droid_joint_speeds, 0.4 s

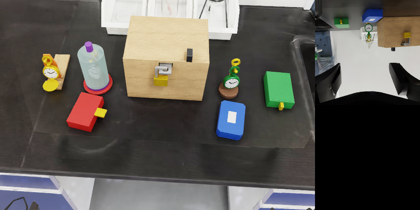R joints 9 15 -3 -3 9 8, 203 -275 184, 96 13 -23, -12 99 6, 72. L joints 0 0 1 -1 16 8, 185 303 170, 97 -1 -23, 4 99 14, 88. Camera 17 -17 816, 56 4 -82, 7 -100 0

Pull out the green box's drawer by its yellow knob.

[0.20, 0.92, -0.47, 0.11, -0.04, 0.06, 0.40, 0.00, 0.00, 0.00, 0.00, 0.00, 0.00, 0.00]
